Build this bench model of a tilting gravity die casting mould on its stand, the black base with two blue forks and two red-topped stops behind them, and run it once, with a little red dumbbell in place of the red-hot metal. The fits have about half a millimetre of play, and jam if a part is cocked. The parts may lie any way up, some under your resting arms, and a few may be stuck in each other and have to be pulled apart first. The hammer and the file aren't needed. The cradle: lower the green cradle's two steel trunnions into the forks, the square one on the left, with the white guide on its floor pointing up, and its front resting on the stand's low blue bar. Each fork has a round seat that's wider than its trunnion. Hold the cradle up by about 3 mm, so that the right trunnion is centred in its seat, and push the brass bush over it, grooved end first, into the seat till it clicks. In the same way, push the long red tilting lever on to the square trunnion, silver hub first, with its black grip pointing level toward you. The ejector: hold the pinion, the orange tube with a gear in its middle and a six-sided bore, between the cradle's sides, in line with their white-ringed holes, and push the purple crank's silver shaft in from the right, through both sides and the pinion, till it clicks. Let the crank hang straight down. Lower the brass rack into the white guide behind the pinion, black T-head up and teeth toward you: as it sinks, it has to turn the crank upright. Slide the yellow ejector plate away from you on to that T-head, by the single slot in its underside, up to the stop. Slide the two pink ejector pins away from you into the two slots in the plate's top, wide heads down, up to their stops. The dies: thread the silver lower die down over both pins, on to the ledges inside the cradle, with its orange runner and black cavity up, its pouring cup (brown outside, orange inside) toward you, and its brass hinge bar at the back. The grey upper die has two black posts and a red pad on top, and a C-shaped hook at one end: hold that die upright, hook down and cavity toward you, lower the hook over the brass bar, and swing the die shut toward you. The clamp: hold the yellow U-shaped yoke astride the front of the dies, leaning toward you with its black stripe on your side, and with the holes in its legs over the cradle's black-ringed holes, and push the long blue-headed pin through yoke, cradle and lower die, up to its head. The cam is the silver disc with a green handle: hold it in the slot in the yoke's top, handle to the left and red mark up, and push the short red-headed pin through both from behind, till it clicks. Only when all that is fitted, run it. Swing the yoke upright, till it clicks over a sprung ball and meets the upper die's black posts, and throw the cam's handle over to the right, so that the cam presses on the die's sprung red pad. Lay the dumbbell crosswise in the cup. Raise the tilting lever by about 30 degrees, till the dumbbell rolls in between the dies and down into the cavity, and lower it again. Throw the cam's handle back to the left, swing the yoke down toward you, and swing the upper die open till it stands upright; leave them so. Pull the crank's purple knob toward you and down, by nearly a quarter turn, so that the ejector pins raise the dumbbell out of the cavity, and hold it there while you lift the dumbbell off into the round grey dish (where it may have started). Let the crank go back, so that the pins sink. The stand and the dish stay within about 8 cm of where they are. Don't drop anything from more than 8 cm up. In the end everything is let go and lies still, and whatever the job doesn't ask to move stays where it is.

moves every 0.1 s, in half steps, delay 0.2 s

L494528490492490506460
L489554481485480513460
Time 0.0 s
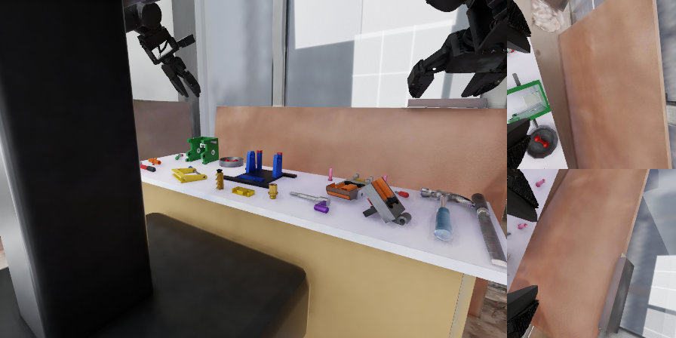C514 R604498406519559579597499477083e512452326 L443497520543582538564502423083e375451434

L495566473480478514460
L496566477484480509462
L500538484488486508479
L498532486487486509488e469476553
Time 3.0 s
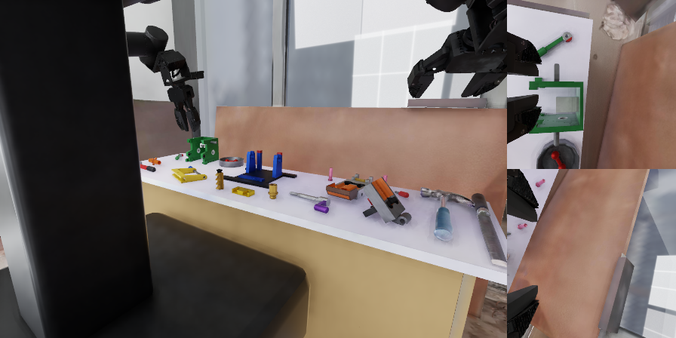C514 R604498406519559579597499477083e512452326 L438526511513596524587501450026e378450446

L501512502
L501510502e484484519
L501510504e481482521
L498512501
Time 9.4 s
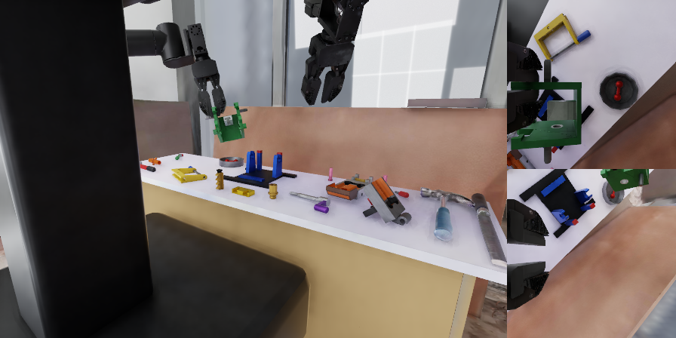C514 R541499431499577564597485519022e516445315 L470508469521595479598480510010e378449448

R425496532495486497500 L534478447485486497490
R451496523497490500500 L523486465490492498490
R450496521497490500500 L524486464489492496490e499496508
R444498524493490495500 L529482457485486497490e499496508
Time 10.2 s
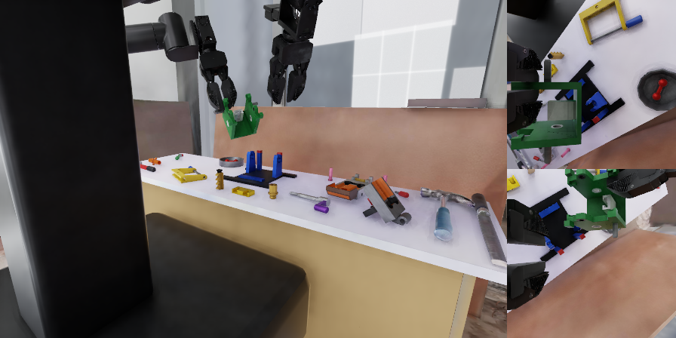C514 R519498440494582556593484534022e526451330 L480502454529590467593481531010e379450447

R456504513496492501500 L515488474493496498490
R472500511497496500500 L513490478494496500490
R478498511499496498500 L513492481496496498490e498492520
R481500508 L511494482496498498490e493484532
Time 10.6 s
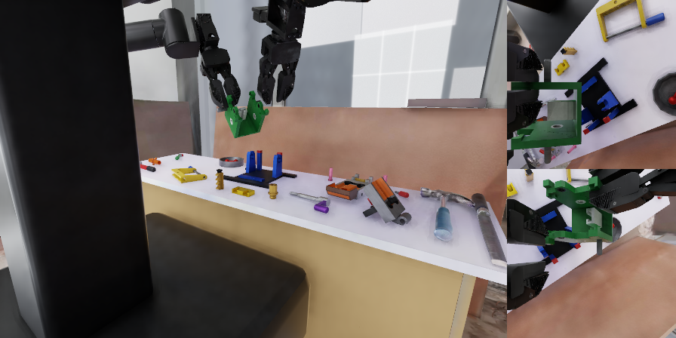C514 R513498442493584554591483538022e527454337 L483500449532588464591483537010e379449449

R485500507499496498500e486510517 L505494488497500500490
R487500506e482510513 L508492488496500498490
R480504504 L508492485496500498490e498488523
R479504503497496503500 L510490481496500498490e498484528
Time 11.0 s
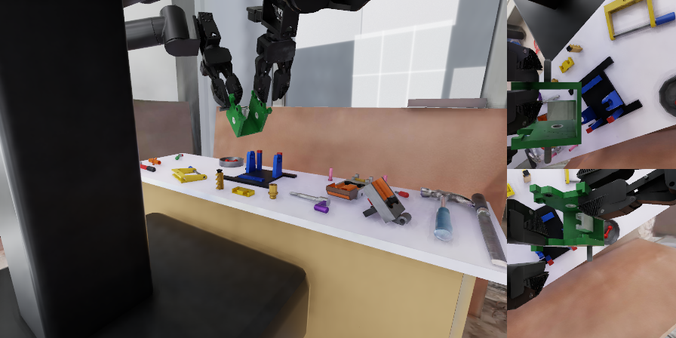C514 R511498444493584553590482540022e527455342 L485500448533587463590483541010e379448452

R481502506 L510488481497500497490
R487502503e480508507 L510488481
R488502502e477506501 L509490482496504495490
R487504500 L507492484497504497490e500494513
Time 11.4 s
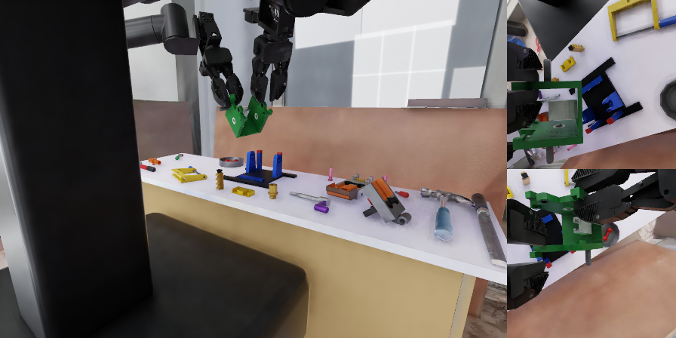C514 R509498445493585552590482541022e526456344 L485500447534587463589484544011e378446456

R487502500 L507490484e500494513
R487500500 L508490485
R494500500 L504494489
hold
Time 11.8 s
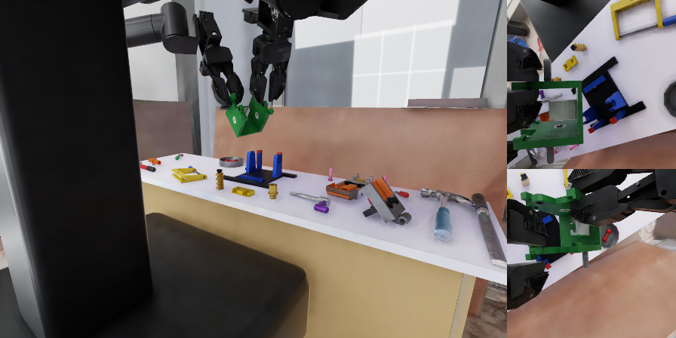C514 R508498445492585552589483541022e524456344 L486499446534586462589484543010e378445457

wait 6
R497504503
R497510505
R498512507503500500500
R501512507e455506481
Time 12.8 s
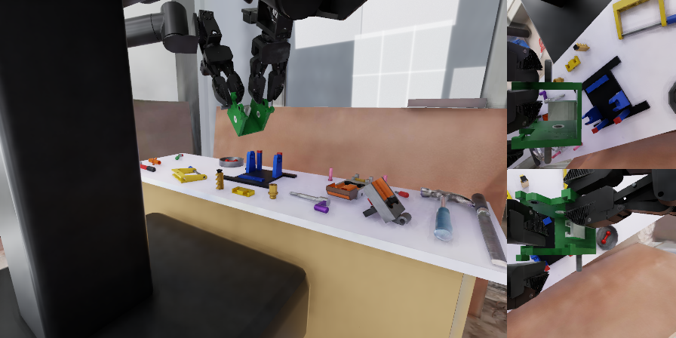C514 R507499445491585552589483542022e523457343 L486498445534586461589484542010e378445457

R500514506e452506483
R495518504500500503500
R498516504
R502514506
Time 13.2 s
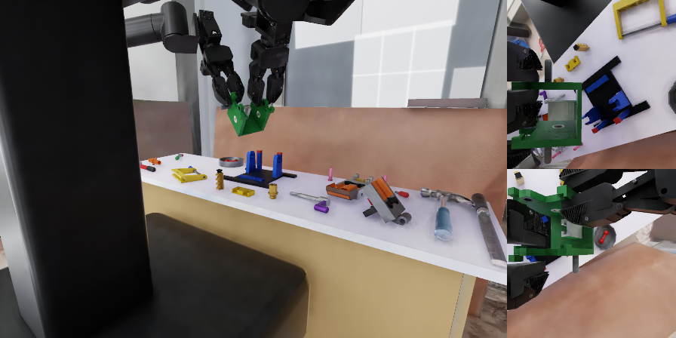C514 R506501447491584554589483542022e516457341 L486498445534585461589484542010e378445457

R500512506501500502500e472500492
R500508506e474500491
R501512502
R501512507
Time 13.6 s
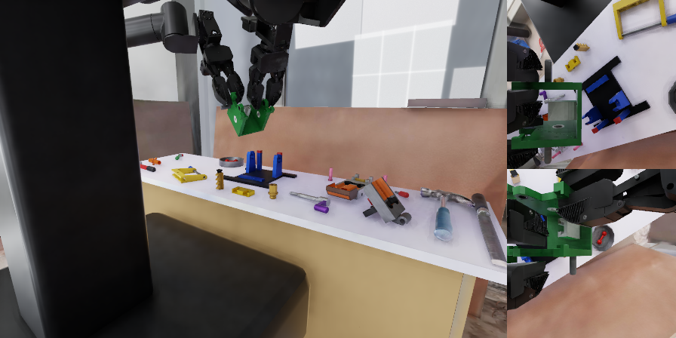C514 R506503448489583554589483543022e512458339 L486498445534585461589484542010e378445457

R501514507
R501514507
R501512507
R499512508
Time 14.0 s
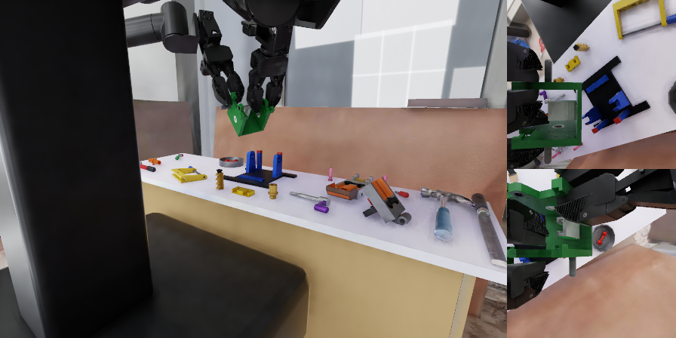C514 R506505449489583554589484542022e510458339 L486498445534585461589484542010e378445457

R499512508
R501512507
R502512509
R501510507
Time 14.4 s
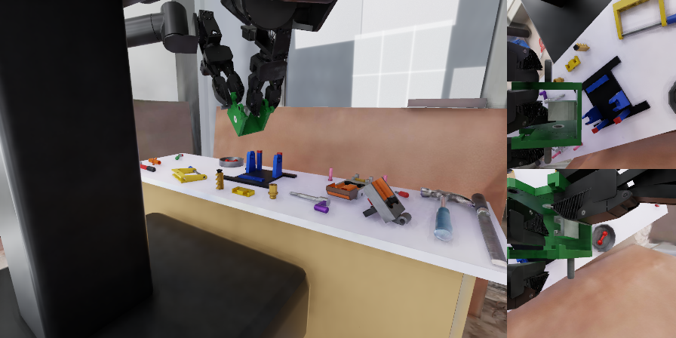C514 R505507451489583554589484542022e509458340 L486498445534585461589484542010e378445457

R501504504e510500499
Re512498498
R504498502
hold
